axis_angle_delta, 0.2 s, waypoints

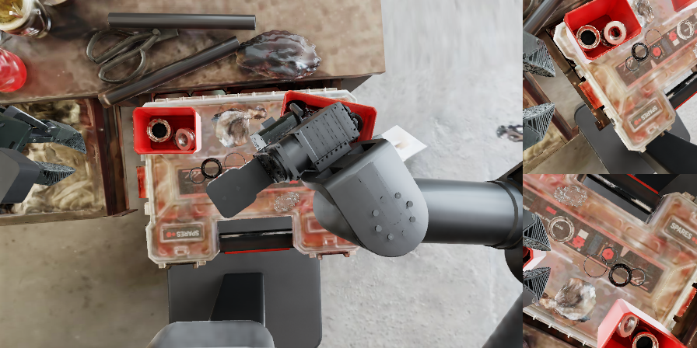R 275 -93 120, -3 19 -98, 84 53 8, 20. L 276 213 172, -17 -26 -95, -84 54 0, 31. Camera 260 -83 769, -3 0 -100, -4 -100 0

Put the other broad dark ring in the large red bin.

right position: -2.1 5.0 -3.0; rotation: 0.56 0.67 -0.48 5.5; gripper: 1.9
left position: 0.0 0.0 0.0; rotation: -0.23 -0.73 -0.65 0.1; gripper: 3.1
